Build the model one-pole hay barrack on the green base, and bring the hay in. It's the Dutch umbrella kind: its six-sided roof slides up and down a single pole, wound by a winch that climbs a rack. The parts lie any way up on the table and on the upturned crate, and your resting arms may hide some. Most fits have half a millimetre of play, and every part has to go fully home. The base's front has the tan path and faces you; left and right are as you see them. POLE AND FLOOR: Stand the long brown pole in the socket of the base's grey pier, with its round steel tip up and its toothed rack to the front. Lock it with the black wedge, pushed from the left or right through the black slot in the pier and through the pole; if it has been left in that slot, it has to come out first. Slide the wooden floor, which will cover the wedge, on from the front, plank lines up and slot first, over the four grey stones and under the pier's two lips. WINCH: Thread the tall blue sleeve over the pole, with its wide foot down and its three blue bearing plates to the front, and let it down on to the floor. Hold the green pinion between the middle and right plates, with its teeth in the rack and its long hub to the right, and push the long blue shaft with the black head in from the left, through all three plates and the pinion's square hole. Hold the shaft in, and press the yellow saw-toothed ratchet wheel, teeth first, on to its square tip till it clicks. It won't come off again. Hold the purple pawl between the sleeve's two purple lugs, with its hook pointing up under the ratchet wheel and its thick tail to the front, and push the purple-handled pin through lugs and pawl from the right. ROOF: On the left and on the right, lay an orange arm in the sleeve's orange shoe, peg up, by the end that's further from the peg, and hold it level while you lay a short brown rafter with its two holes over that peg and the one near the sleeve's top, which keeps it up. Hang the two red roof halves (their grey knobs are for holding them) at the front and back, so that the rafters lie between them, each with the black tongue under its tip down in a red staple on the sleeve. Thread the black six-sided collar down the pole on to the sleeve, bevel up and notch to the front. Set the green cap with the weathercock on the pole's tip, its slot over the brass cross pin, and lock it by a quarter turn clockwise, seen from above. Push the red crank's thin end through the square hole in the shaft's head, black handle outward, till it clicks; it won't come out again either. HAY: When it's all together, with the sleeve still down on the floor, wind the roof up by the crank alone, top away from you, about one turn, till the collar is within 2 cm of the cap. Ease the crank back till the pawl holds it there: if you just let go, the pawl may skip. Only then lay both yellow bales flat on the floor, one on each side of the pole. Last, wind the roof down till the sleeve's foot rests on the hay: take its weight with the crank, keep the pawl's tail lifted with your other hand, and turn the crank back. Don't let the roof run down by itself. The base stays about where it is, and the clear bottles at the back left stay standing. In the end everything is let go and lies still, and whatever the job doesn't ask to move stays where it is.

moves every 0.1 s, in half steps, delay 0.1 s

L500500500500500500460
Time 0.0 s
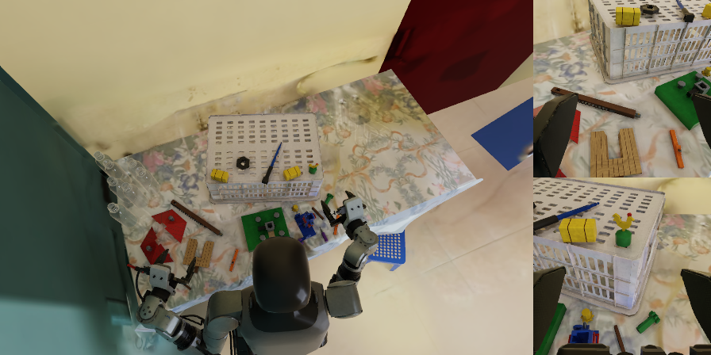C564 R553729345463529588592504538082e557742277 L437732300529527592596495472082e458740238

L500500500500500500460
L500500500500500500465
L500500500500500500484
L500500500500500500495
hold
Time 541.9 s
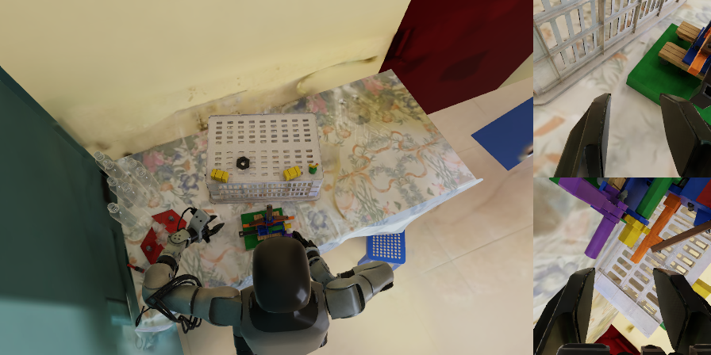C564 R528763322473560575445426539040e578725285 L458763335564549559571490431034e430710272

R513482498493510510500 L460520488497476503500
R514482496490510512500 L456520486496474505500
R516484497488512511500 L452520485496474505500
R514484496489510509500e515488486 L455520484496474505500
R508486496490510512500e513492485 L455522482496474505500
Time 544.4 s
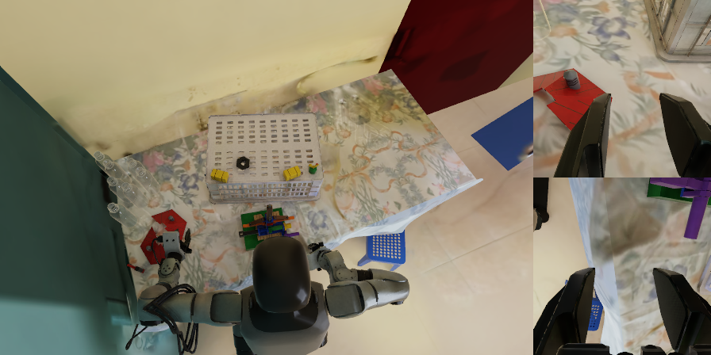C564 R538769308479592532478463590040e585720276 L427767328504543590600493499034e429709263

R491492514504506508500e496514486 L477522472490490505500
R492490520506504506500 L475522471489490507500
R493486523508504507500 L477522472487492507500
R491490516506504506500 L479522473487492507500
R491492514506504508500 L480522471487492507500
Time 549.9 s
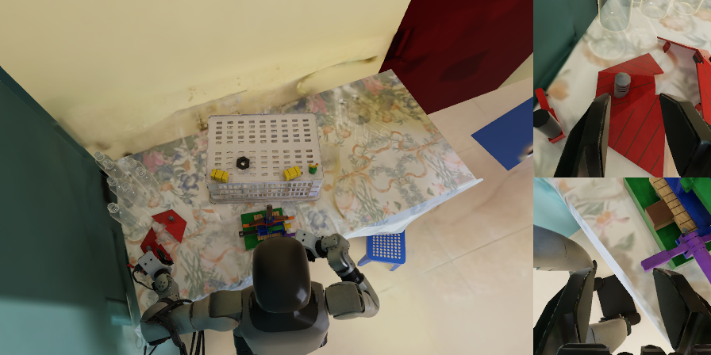C564 R521764308429570504528524593040e570737268 L400775308449548571579493561034e431715252

R493476529496520520500 L495508488488504505500
R494474532495524522500 L497512484488504505500
R498476533496522520500 L498514480488502505500
R501476532496522520500 L498512480488502505500
R504476533495522522500 L496514480488502505500
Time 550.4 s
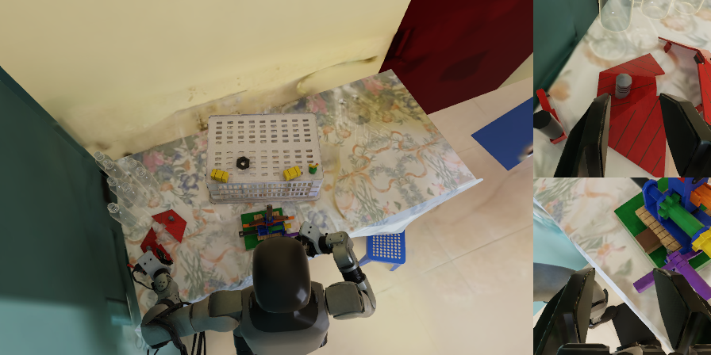C564 R520759312419558509535535587040e569738268 L400774310449547572579493561034e431716251

R502474534495524522500 L498512480488504505500
R508476536496524520500 L498512480488502505500
R508476534498524520500e497502503 L496512480488502505500e505502485
R512474535498524520500e497500501 L497512482488502505500e505502485
R507482525500516515500 L497512482486504504500
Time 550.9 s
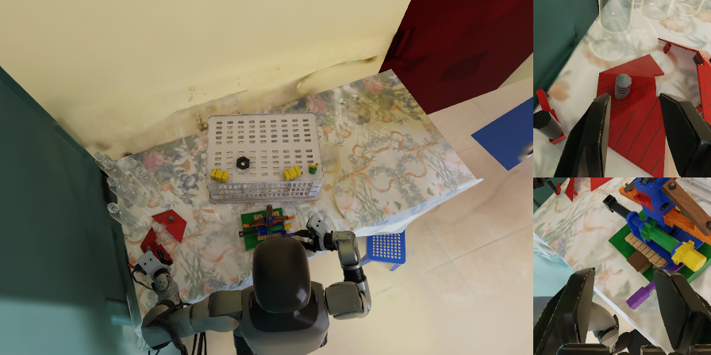C564 R522754318413545519540545579040e566740268 L400774309449547572579493561034e431716250

R509484526500516513500 L497512484487504507500
R511484526501516511500 L498514480486504504500
R512482529500518513500 L496514480488502505500
R513482527500518513500 L496514480488502505500
R510486522499516510500 L496514480488502505500
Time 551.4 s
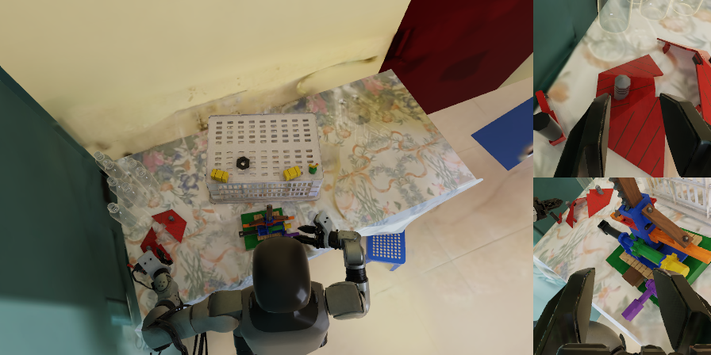C564 R524751321411536527543551574040e566740267 L400774310449547572579493561034e432717249

R511488520500514508500 L496514478486502504500
R511490520500512506500 L496514480486502504500
R509488519500512506500 L498514480488502505500
R507490517500512506500 L496514480488502505500
R507490517500510506500 L498514480488502505500
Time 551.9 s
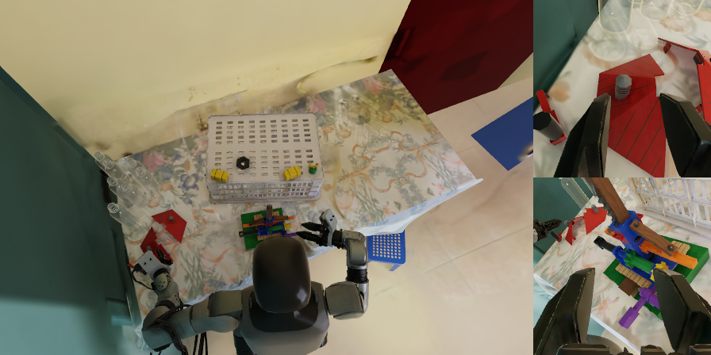C564 R526749324411531533545555571040e565741267 L400774310449547572579493561034e432717249

R508492515501510504500e504498501 L498514480486502504500
R506492514501508504500e504498499 L498514480486502504500
R506492514501508504500 L498514480486502504500e504500489
R506494514501510504500 L496514480488502505500e504502487
R504496514502508501500 L495512482488504505500
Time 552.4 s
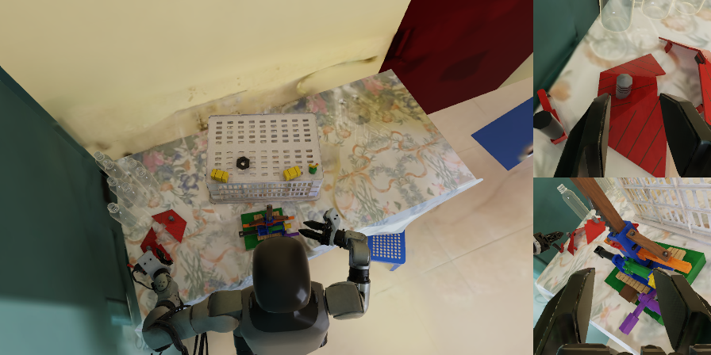C564 R528748325411527537545557568040e565741267 L400774310448547572579493561034e432717249

R504496514502508501500 L495512482488504505500
R507496513501508503500 L498514480486502504500
R508494515501508503500 L496514478486502504500
R506494514501508503500 L498514479486502504500
R505494512501508503500 L496514480488502505500
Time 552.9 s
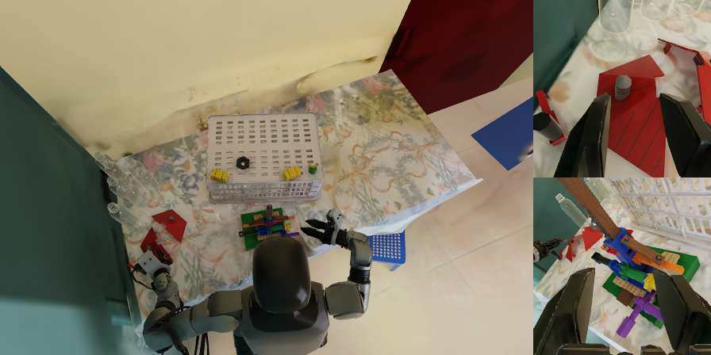C564 R530747327412525540547558567040e564741267 L400774310449547572579493561034e432718248

R505494512501510504500 L496514480488502505500
R505494512501508504500 L498514480488502505500
R503498511499506502500 L498514480488502505500
R501500509 L498514480488502505500
R500498508 L498514480488504505500
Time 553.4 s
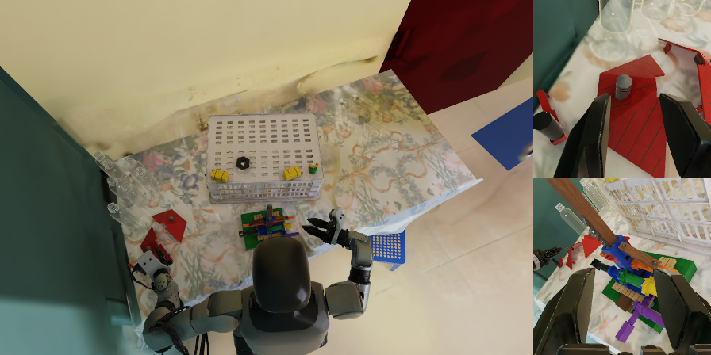C564 R531746327412522543547560565040e564741267 L400774310449547572579493561034e432718248

R498498508 L500514481486504504500
R498498508 L498514480486502504500
R498498508 L498514480488502505500
R498498508 L498516480488502505500
R498498508 L498514480488502505500
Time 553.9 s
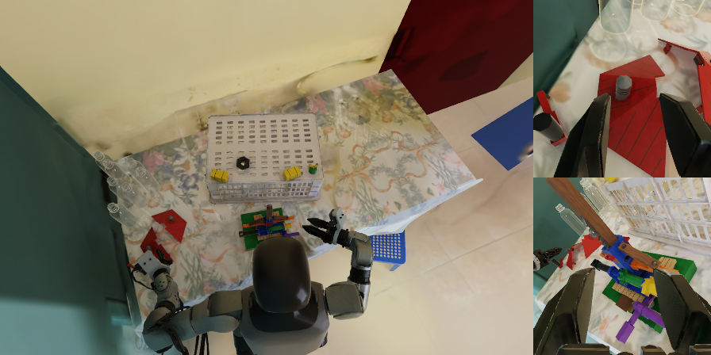C564 R531746327412522543547560565040e564741267 L400774310449547572579493561034e432718248

R498500508 L498514480486502504500
R499500504 L498514480486502504500
L498514480488502505500
L498514480488502505500
L498514480488502505500
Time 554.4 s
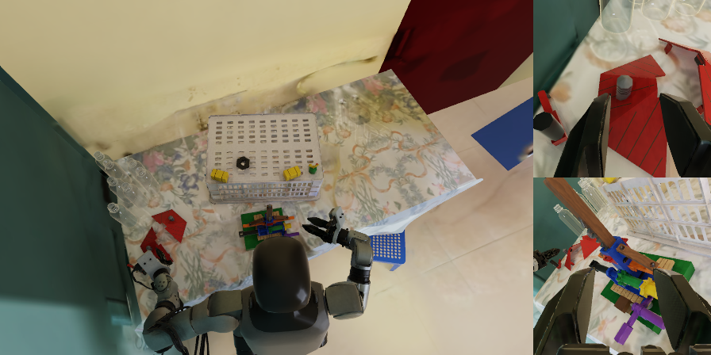C564 R531746328413522544548559565040e564741268 L400774310448547572579494561034e432718248

L498514480486504504500
L498514480486504504500
L493522483486504506500e499502502
L481540486481504507500e503516511
L476558488475504507500e506526521
L478560483471506506500e507524519
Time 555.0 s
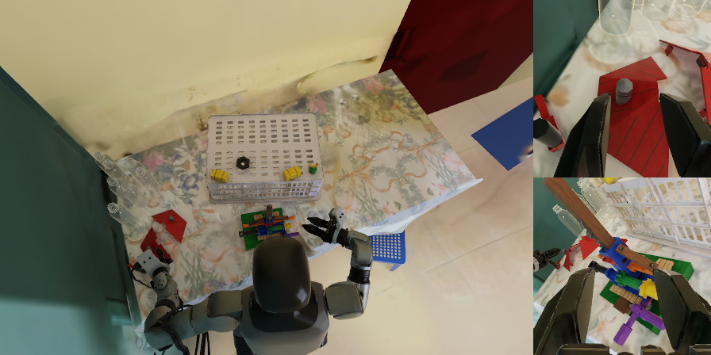C564 R531746328413522544548559565040e564741268 L398776312448547572579495560034e433720250

L487544475475504507500e503510509
L492530470479504506500
L498520474484504505500
L494514477486502504500
L496514480486502504500
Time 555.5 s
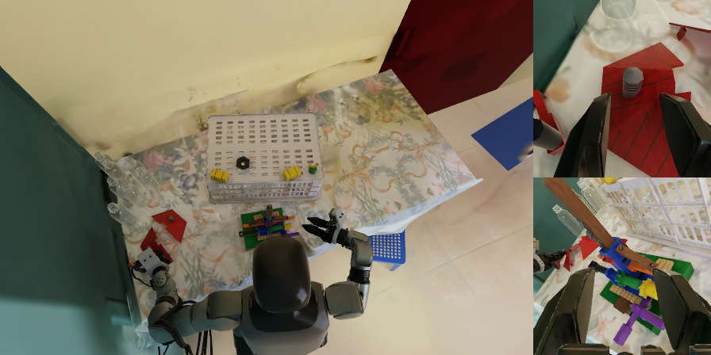C564 R531746328413522544548559565040e564741268 L397780311449551570580499560034e434723253

L496514480486502504500
L494514477486502504500
L494514477486502504500
L496514478488502505500
L496514478486502504500
L496514478486502504500
L496516478486502504500
L494516477486502504500
L494516477486502504500
L490520484486502504500e501504504
L480530496486500504500e507518519
L477536499486500504500e509522524
L481532486484502505500e506514514
L490526472482502505500
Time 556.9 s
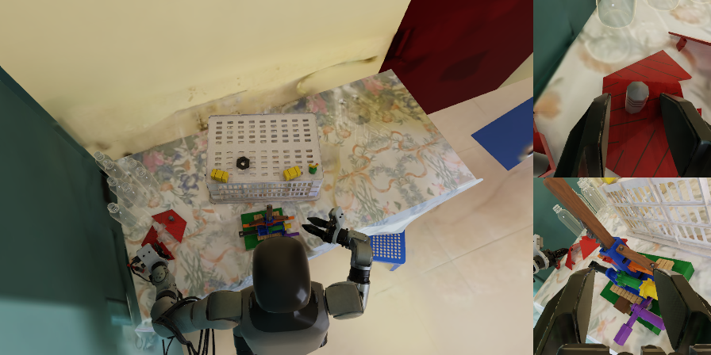C564 R531746328413522544548559565040e564741268 L394782316448549570580498560034e434725256

L496522472482504503500
L498520474484504503500
L498520474484502503500
L496518474484502503500
L497518476484502503500
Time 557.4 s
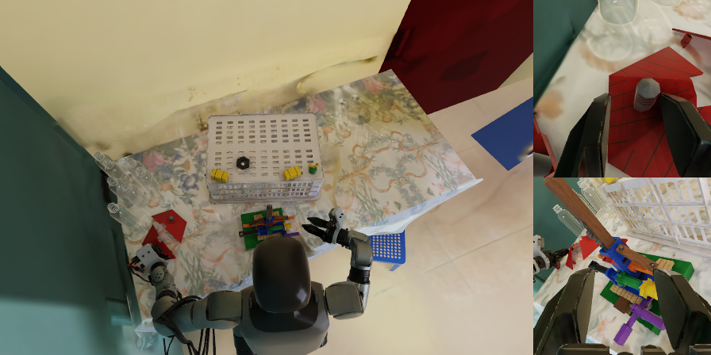C564 R531746328413522544548559565040e564741268 L394782315449550570580499560034e435726256

L497518476486502504500
L496518474486502504500
L497518476486502504500
L497518476484502503500
L497518476484502503500
L497518476484502503500
L495518475486502504500
L497518476486502504466
L497518476486502504466
L497516476486502504481
L496516478486504504487
L496516478486504504487
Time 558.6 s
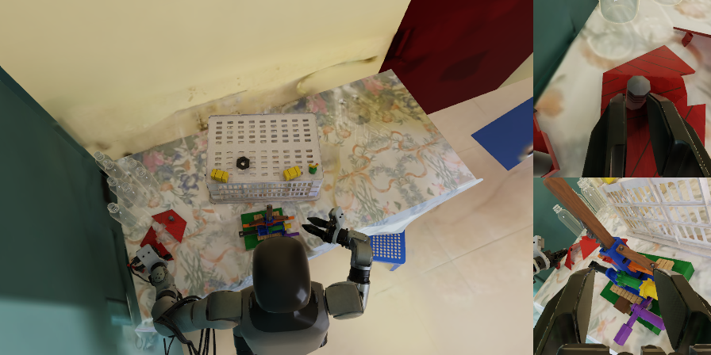C564 R531746328413522544548559565040e564741268 L394783315449550570580498560015e435726256

L495516475486502504487
L495516475486502504490
L497516476486502504490
L497516476486502504490
L497516476486502504490
L495516475486502504490
L495516475484502503490
L498514480487502502490
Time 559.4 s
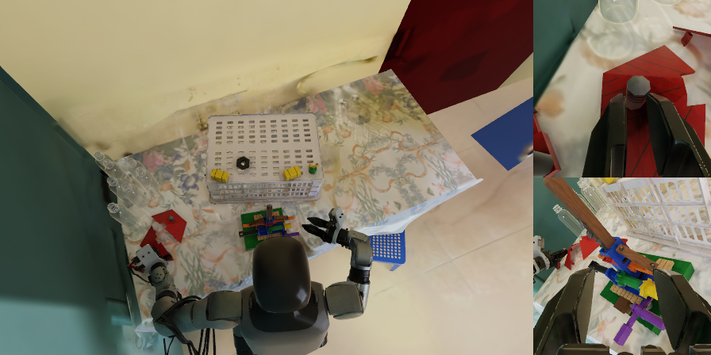C564 R531746328413522544548559565040e564741268 L394783315449550570580499559015e435726256

L498514480489502503490
L498514480489500503490
L497514482489500503490
L499514483489500503490
L498514480489502503490
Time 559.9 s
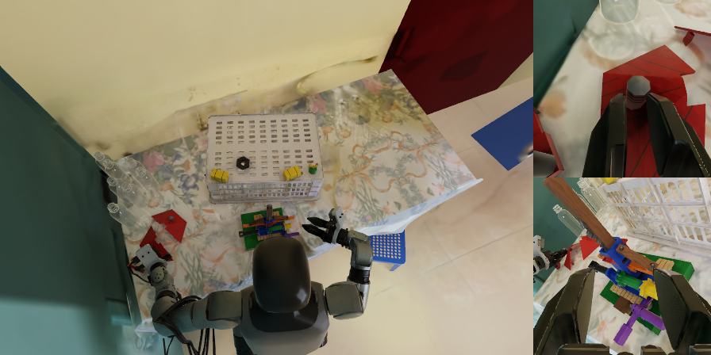C564 R531746328413522544548559565040e564741268 L394782315449550569580500560015e434725256

L498516479489502501490
L500516481489502501490
L499514483489502501490
L499514483489500501490
L500504481489500501490
L500492481489500501490
L498480485491502501490
L497472491493500502490
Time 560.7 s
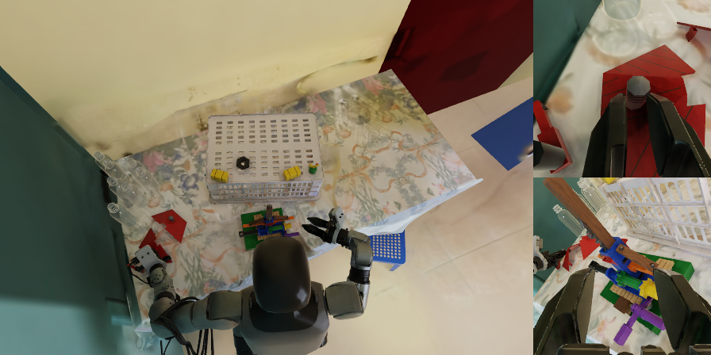C564 R531746328413522544548559565040e564741268 L394781313449553568581502559015e433723255

L498480493
L500494492
L499502491
L495502490
L493502489
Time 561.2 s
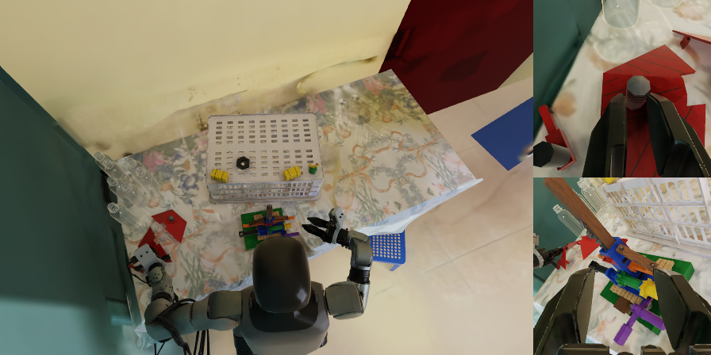C564 R531746328413522544548559565040e564741268 L394778313449553568581502559015e432720254

L493502489
L493502489
L493504489
L493504489
L493504489
L495504490
L495504490
L495504490
L495504490
L496502492496502501490e498496499
L499496504500506500490e497496501
L504486520503512499490e497494503
L510474536507520498490e496492507
L516462551511528499490e495490511
L523450562515534498490e494488513
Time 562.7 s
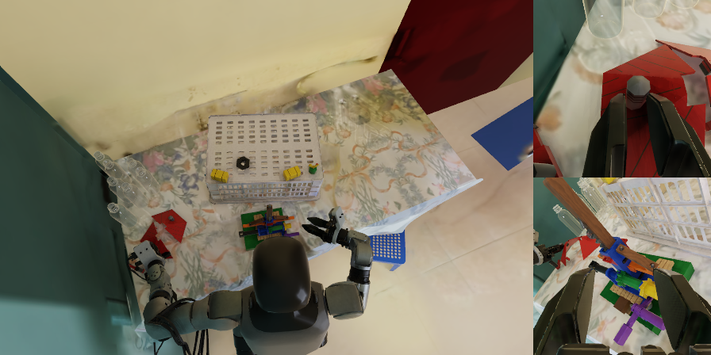C564 R531746328413522544548559565040e564741268 L397774320458550576587496550015e431719255

L529442563518540497490e493486515
L536432566520544498490e493484515
L543422566521548498490e493484517
L550416562521550498490e493482517
L555410553521552498490e493480517
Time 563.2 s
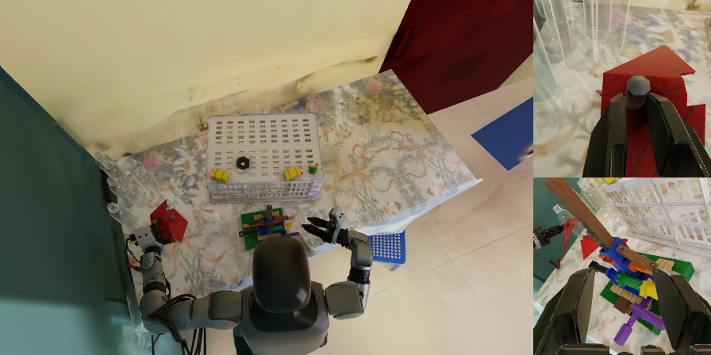C564 R531746328413522544548559565040e564741268 L406758335489535593598486516015e430716258

L558406543521554498490e495478517
L561402533523556499490e495478517
L562402521523556501490e495478515
L562404509520554502490e496478513
L559408499518554502490e496478511
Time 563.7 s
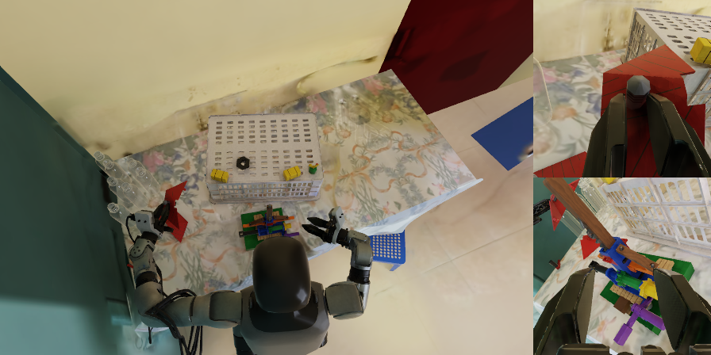C564 R531746328413522544548559565040e564741268 L421737342531517594595485471015e429711262

L555410492518552502490e498478514
L549418484516546503490e496480511
L543428476513542504490e498480508
L539434474513538504490e498482506
L530444476511534505490e500484508
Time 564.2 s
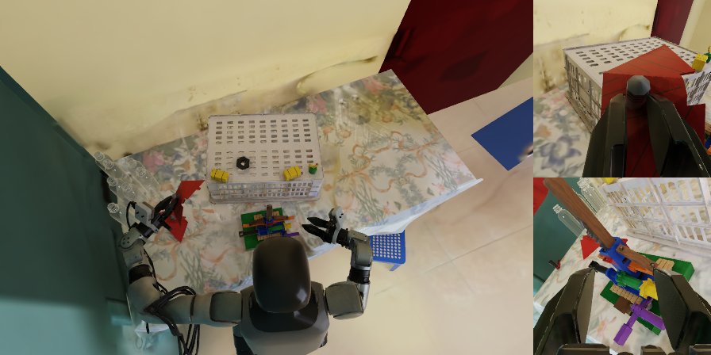C564 R531746328413522544548559565040e564741268 L432719339563505577577492437015e428708264

L524454478507526504490e500486506
L516466482505520504490e499488504
L508480488503512503490e499492502
L502490494e499494502
hold
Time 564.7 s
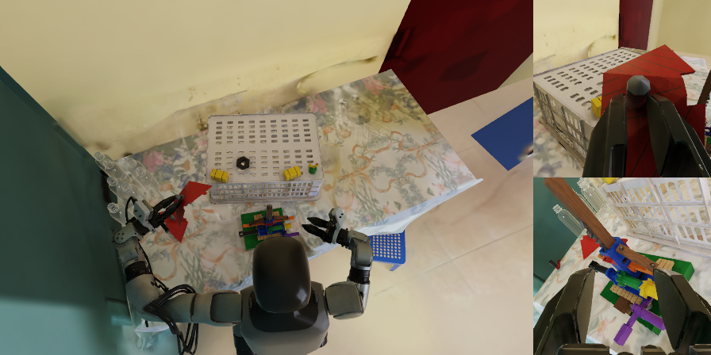C564 R531746328413522544548559565040e564741268 L436712335574502567567497426015e428706265

hold
hold
hold
hold
L499504502e500502500
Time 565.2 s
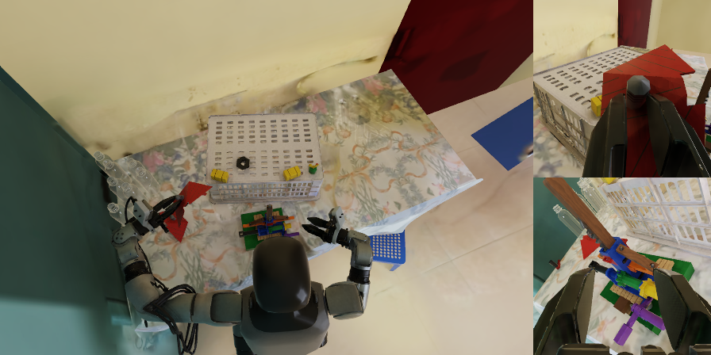C564 R531746328413522544548559565040e564741268 L436712335574503567567498426015e428706265

L503518505496500499490e501510504
L512538510492502500490e503522509
L522564515487504500490e505536516
L536582519482508503490e509544524
L553594525480514504490e515550534
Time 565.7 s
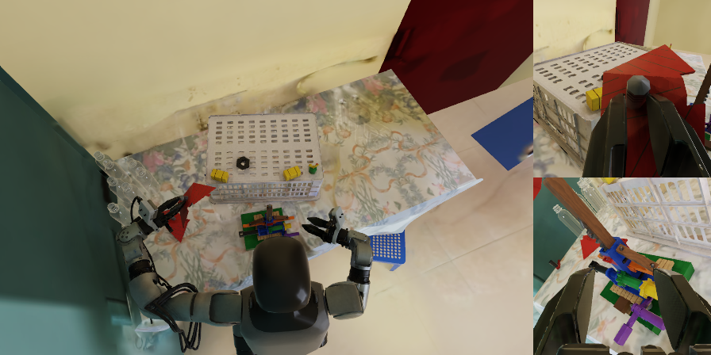C564 R531746328413522544548559565040e564741268 L440720338576505565565493425015e430711269

L572600531479520508490e522552544
L592604533477526514490e530550553
L611602532480532519490e536546559
L624594532482536524490e544538566
L633582529487540529490e550530570
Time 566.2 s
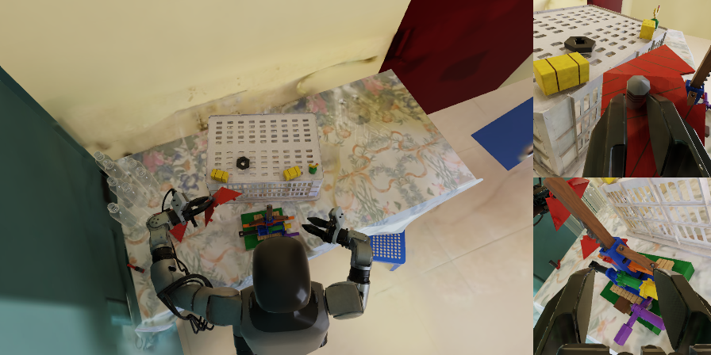C564 R531746328413522544548559565040e564741268 L461740346586518548550486415014e437721280

L637570524490542532490e556520570
L633556518495542536490e557512566
L624544513501540538490e557504560
L608532508505536537490e553496552
L588522506509530532490e548492542
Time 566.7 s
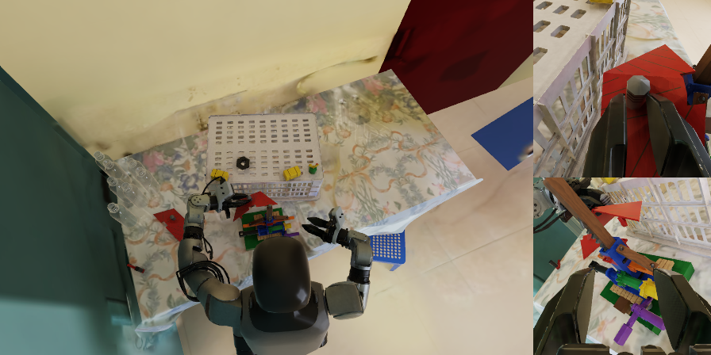C564 R531746328413522544548559565040e564741268 L489751350590540520525492403014e448725293

L568514504509524526490e538492533
L546508502507518519490e526494523
L525502501505510512490e515494513
L514496502503506505490
L512492502504504501490
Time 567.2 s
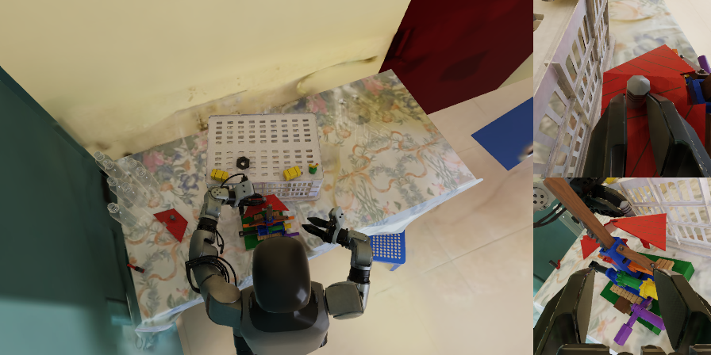C564 R531746328413522544548559565040e564741268 L497754350586550512516497401014e453724298

L512492502504504501490
L513490500504504501490
L513492500504506501490
L513492500504506501490
L513494500504504501490
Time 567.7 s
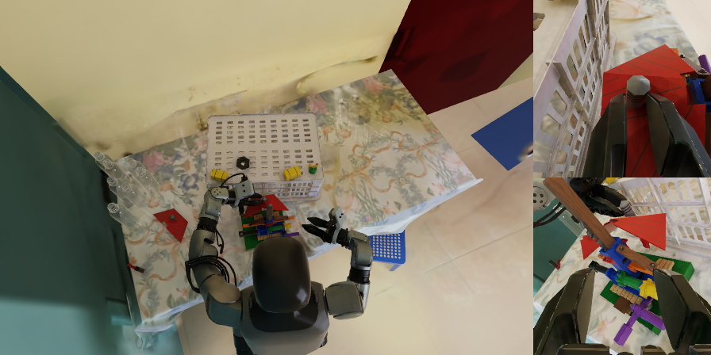C564 R531746328413522544548559565040e564741268 L497754350586550513516497401014e453724298

L514492502504504501490
L515490500504506501490
L513492500504506501490
L512492502504506501490
L514492502506504500490
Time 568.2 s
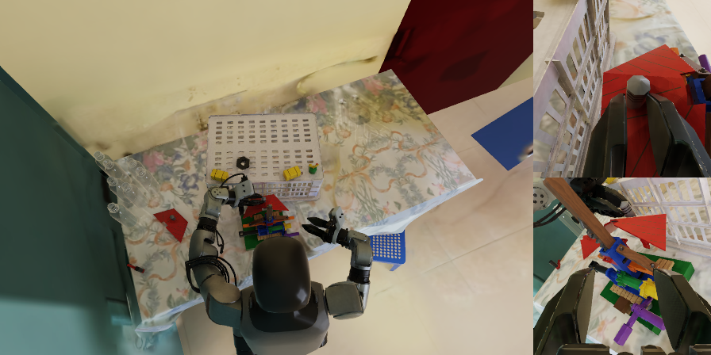C564 R531746328413522544548559565040e564741268 L497754350586550512516497401014e453724298

L514492502506504500490
L515490500506506500490
L513490500504506501490
L513490500504504501490
L514494496e500502500
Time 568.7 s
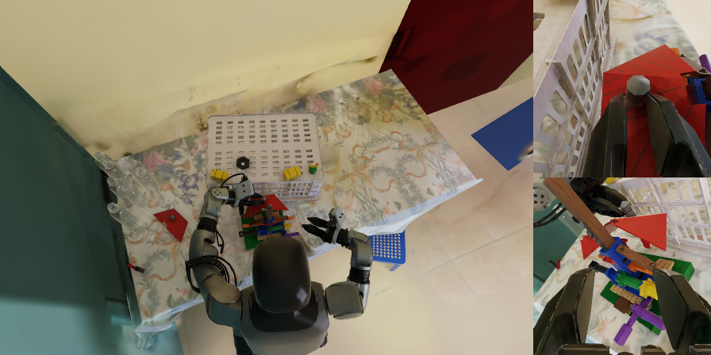C564 R531746328413522544548559565040e564741268 L497754350586550513516497401014e453724297

L519498487506504502490e493508489
L522504477506504500490e487514481
L522500477506504500490e489514482
L521492486505506497490e495508490
L518488495504504499490
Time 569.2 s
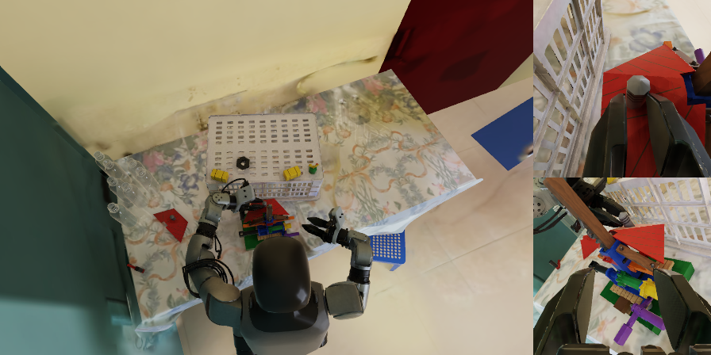C564 R531746328413522544548559565040e564741268 L498756347585551513516498401014e451726295

L513488500504504499490
L513488500504504499490
L513490500504504499490
L512490502504504499490
L513490500
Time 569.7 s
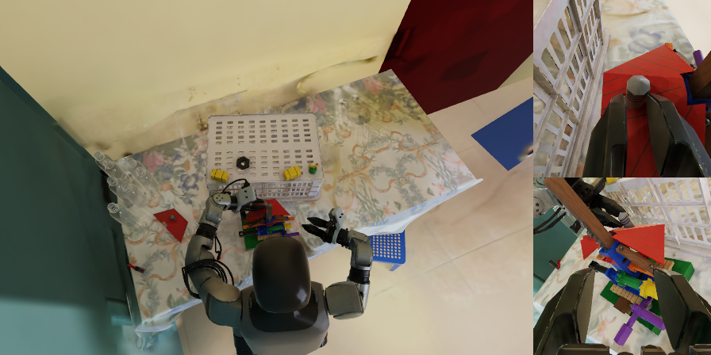C564 R531746328413522544548559565040e564741268 L498756347585551513516498401014e451726294

L512490502
L512490502
L512490502
L512490502
L512490502
L512490502
L512490502
L510492501
L508494500
L504496499
L504496499
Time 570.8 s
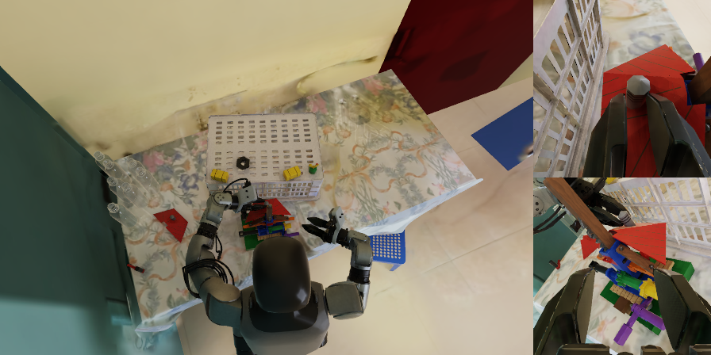C564 R531746328413522544548559565040e564741268 L499755347585551513516499401014e451726294

L504496499
L503498499
L504496501
L502498501
hold
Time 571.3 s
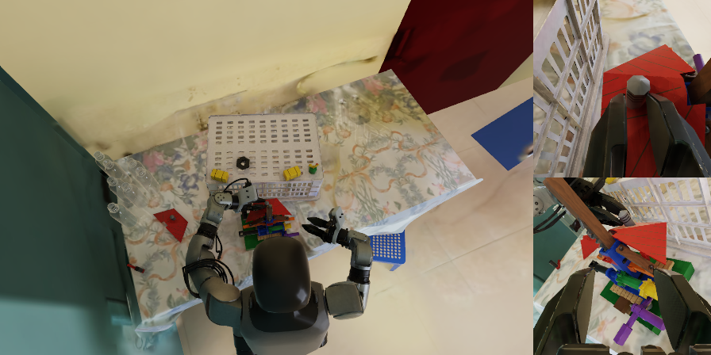C564 R531746328413522544548559565040e564741268 L499755347585550513515500401014e451726295

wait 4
L498500499
L498504499
L497506501
L497510501
L498510499
L498506499
L498510499
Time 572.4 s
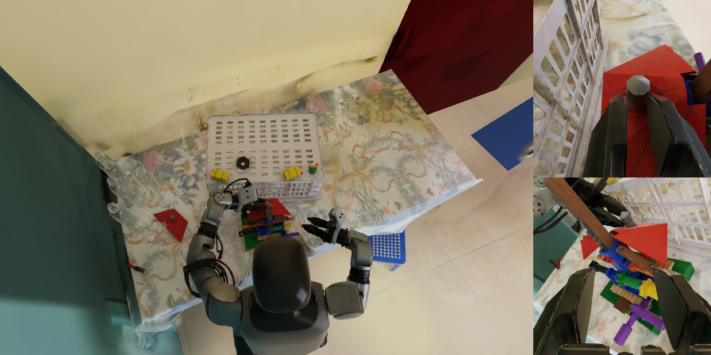C564 R531746328413522544548559565040e564741268 L499755347586550513514501401014e452727295

L498514499
L498512499
L499512497
L499514497
L499514497
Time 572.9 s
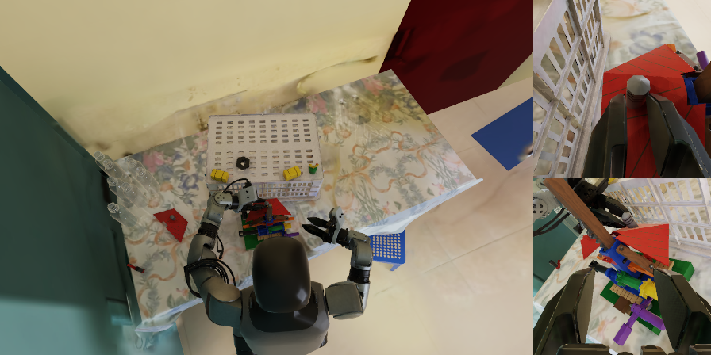C564 R531746328413522544548559565040e564741268 L499757347586550513515501401014e452727295

L499516497
L497518497
L499516496
L497520495
L499524496495498503490
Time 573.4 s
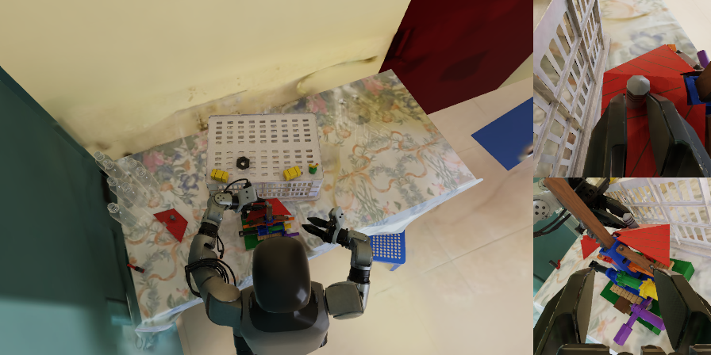C564 R531746328413522544548559565040e564741268 L499757348586549513514502401015e453727295

L500522494495498503490
L499514496
L499512496
L499508496
L499506497
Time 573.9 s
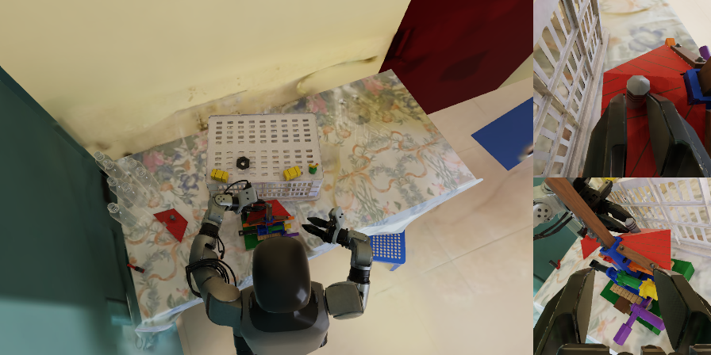C564 R531746328413522544548559565040e564741268 L499759347586550513515500401015e453728295

L499506497
L499506497
L499506497
L499506497
L501506498
L501506498
L499506497
L499506497
L499504497
L501502498
L500500500
L500500500500500500514
L500500500500500500507
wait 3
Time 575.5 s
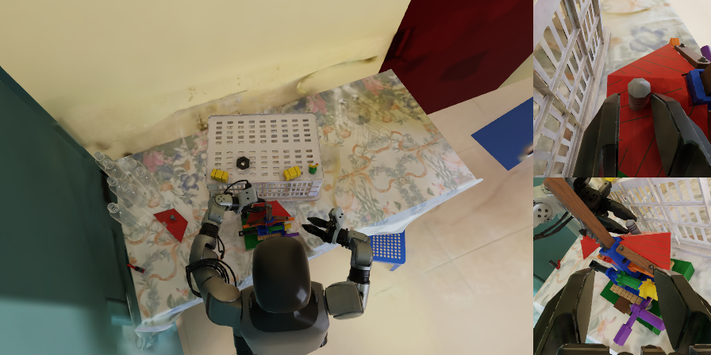C564 R531746328413522544548559565040e564741268 L499759347586550513515501401021e453728295

hold
hold
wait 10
L490494499
L478488495
L478486495
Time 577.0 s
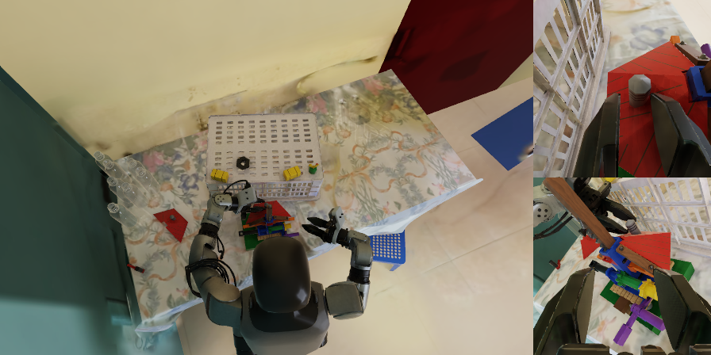C564 R531746328413522544548559565040e564741268 L497759347585551513515500401021e452727295

L480484496501498496500
L475484499501496496500
L471484499499494496500
L471484499500492494500
L479488500502494494500
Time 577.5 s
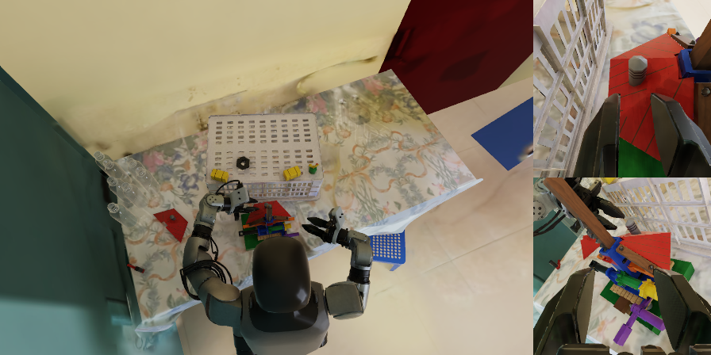C564 R531746328413522544548559565040e564741268 L491757346585550515518499402021e449726292

L478492504502490494500
L475496505500484494500
L469500507500478492500
L470500508500478492500
L470500508502478492500
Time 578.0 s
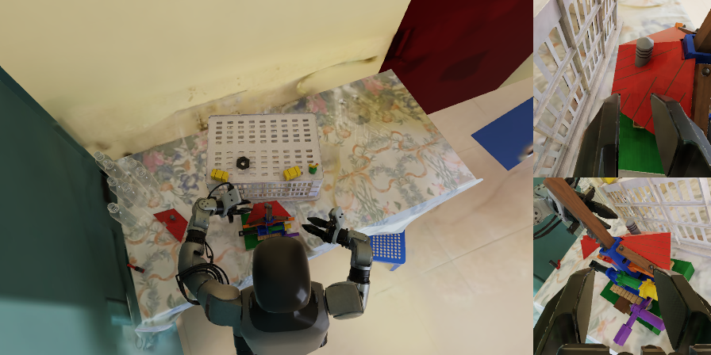C564 R531746328413522544548559565040e564741268 L486758346585548524529496404021e446727289

L469502507502478494500
L467502506502478494500
L469502507502478494500
L467502504502476494514
L467504504502476494514
